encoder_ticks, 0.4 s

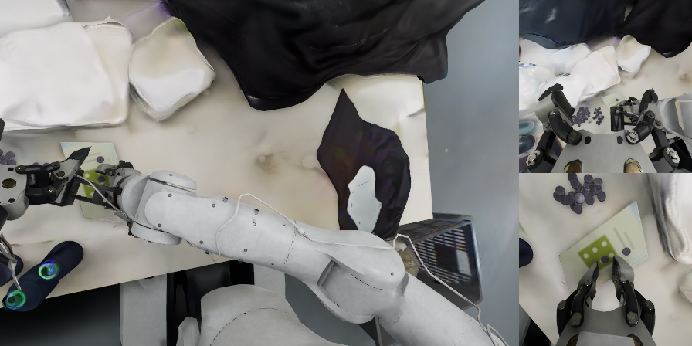R joints -46 -114 8 -42 -58 -2 46, 287 289 23, 14 47 -87, 96 -28 1, 24. L joints 109 -80 -121 -134 53 -30 -61, 357 342 262, 78 -22 -59, -29 -96 -3, 120. Camera 309 192 717, -1 -33 -94, 0 -94 33
1520,748,2139,1573,1383,2026,2576,24,3287,1142,667,525,2646,1706,1349,120

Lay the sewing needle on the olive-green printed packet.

1529,865,2140,1375,1394,2033,2679,24,3287,1142,667,525,2646,1706,1349,120
